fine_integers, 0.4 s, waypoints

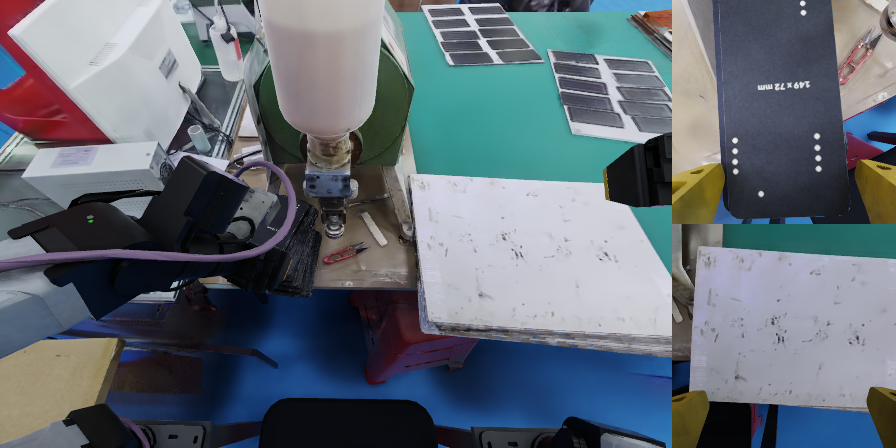R 274 -352 313, 48 -1 -88, 3 -100 3, 94. L 272 141 141, 45 -21 -87, -42 -91 0, 78. Camera 58 5 561, 54 2 -84, 2 -100 -1
27395,-35168,31313,30255,490,7687,9440,27169,14063,14087,28634,-6295,7672,7779

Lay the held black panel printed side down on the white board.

27390,-35163,31314,30258,488,7687,9440,27163,14071,14029,28630,-6337,7677,6358
